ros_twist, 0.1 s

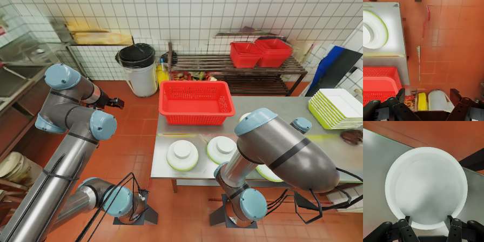R 318 -563 81, 0 0 -100, -37 93 0, 64. L 374 365 430, 47 1 -88, -1 100 1, 88. Camera -112 10 932, 63 2 -78, 2 -100 -1

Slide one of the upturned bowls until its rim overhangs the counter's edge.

right_twist: {linear: {x: -0.055, y: -0.022, z: -0.003}, angular: {x: 0.00, y: 0.00, z: 0.00}}
right_gripper: {position: 0.065}
left_twist: {linear: {x: 0.000, y: 0.000, z: 0.000}, angular: {x: 0.00, y: 0.00, z: 0.00}}
left_gripper: {position: 0.088}
